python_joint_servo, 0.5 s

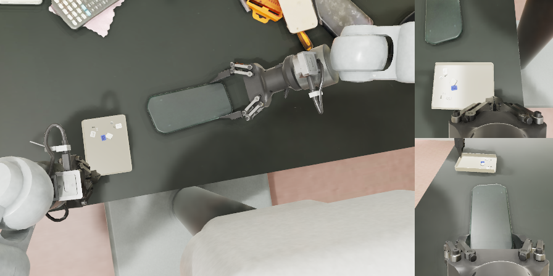R joints 7 38 -95 103 39 2 -20, 272 -23 11, -9 70 -71, 99 13 0, 79. L joints 106 -41 -36 -123 28 13 64, 150 250 19, 1 -35 -94, -100 1 -2, 2. Camera 172 188 859, 2 -20 -98, -15 -97 20
right.servo_j([0.130, 0.658, -1.662, 1.791, 0.680, 0.031, -0.341])
right.gripper.move(0.079)
left.servo_j([1.851, -0.707, -0.622, -2.155, 0.491, 0.222, 1.121])
left.gripper.move(0.002)

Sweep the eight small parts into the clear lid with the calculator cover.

right.gripper.move(0.038)
left.servo_j([1.855, -0.709, -0.622, -2.148, 0.492, 0.221, 1.125])
left.gripper.move(0.000)
